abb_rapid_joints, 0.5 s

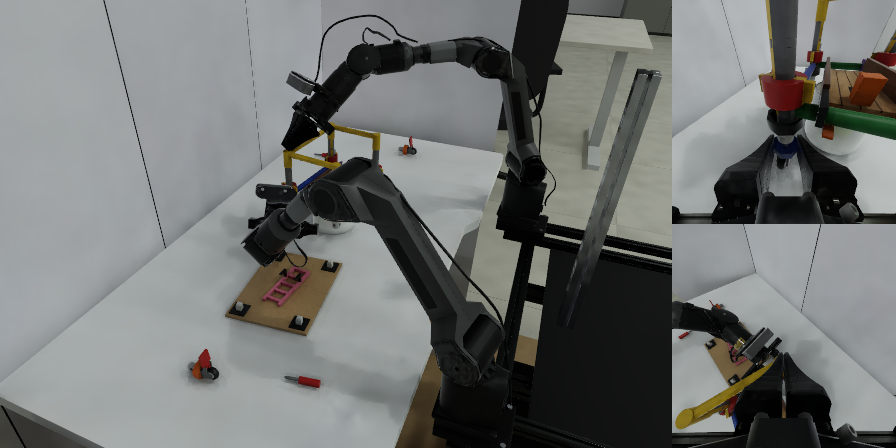R joints 30 111 -100 28 40 -38, 442 10 218, 46 61 -65, 79 -61 -1, 0. L joints -13 130 -78 82 -57 -42, 442 20 45, 25 -91 -33, -97 -26 -1, 28. Camera -31 842 643, 34 -77 -55, -91 -41 0
T_ROB_R: MoveAbsJ [30.5,110.9,-99.9,27.9,40.4,-38.2], vmax, fine, tool0;
T_ROB_R: g_MoveTo 0.0;
T_ROB_L: MoveAbsJ [-13.3,130.5,-78.0,81.6,-57.0,-41.9], vmax, fine, tool0;
T_ROB_L: g_MoveTo 27.6;

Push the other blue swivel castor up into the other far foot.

T_ROB_R: MoveAbsJ [30.7,110.8,-100.0,28.3,40.2,-38.7], vmax, fine, tool0;
T_ROB_L: MoveAbsJ [-13.4,129.4,-78.0,82.3,-56.8,-43.3], vmax, fine, tool0;
T_ROB_L: g_MoveTo 17.0;
